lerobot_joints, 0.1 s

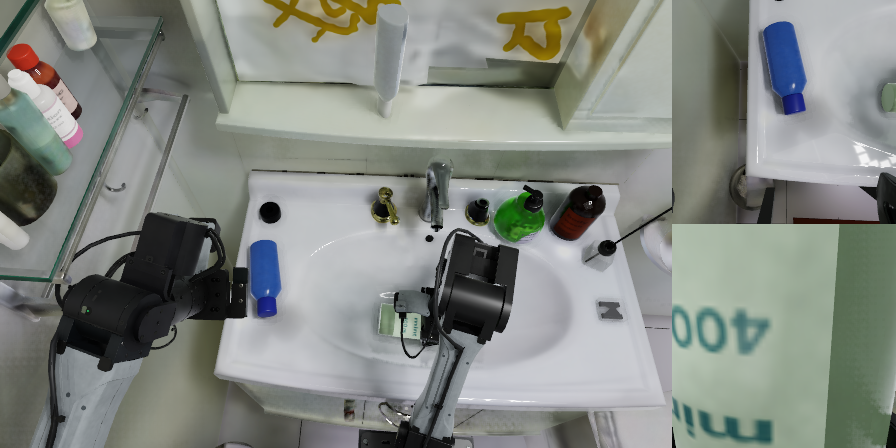R joints -14 129 60 -32 -10 -101, 268 -304 -108, -8 23 -97, 95 -28 -14, 83. L joints -15 77 98 -83 -8 -15, 258 87 319, 48 -10 -87, -20 -98 0, 98. Camera -33 -81 940, 50 -5 -86, -15 -99 -4
{"right_j1.pos": -14.3, "right_j2.pos": 128.6, "right_j3.pos": 59.9, "right_j4.pos": -31.5, "right_j5.pos": -10.2, "right_j6.pos": -100.9, "right_grip.pos": 84, "left_j1.pos": -14.9, "left_j2.pos": 77.0, "left_j3.pos": 98.5, "left_j4.pos": -83.4, "left_j5.pos": -8.0, "left_j6.pos": -14.5, "left_grip.pos": 100}

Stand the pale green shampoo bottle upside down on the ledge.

{"right_j1.pos": -14.3, "right_j2.pos": 128.5, "right_j3.pos": 59.9, "right_j4.pos": -31.1, "right_j5.pos": -10.4, "right_j6.pos": -101.0, "right_grip.pos": 71, "left_j1.pos": -14.9, "left_j2.pos": 77.0, "left_j3.pos": 98.5, "left_j4.pos": -83.4, "left_j5.pos": -8.0, "left_j6.pos": -14.5, "left_grip.pos": 100}
